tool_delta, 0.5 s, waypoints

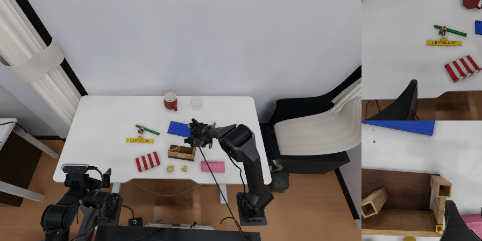R 88 986 450, 6 98 17, 100 -5 -5, 30. L -328 735 225, 5 65 76, 100 -4 -3, 100. Camera 1090, -1 85 52, 100 1 0

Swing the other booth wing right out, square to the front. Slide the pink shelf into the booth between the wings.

R490512505504506462493 L553526517489487523431
